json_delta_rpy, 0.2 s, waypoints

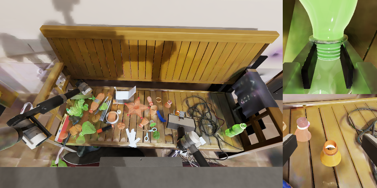R 518 -252 141, 81 -22 -54, -24 -97 4, 63. L 685 468 21, 16 34 -93, 27 -92 -28, 19. Base. Head 0 57. Camera 145 -1 942, 54 0 -84, 0 -100 0

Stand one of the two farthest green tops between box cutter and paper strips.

{"left": {"position": {"x": 3.3, "y": -3.4, "z": 11.0}, "rotation": {"roll": 0.1, "pitch": -0.1, "yaw": -0.3}, "grip": 0.00}, "base": {"forward": -0.1, "left": 0.0, "turn_left": 0.0}}
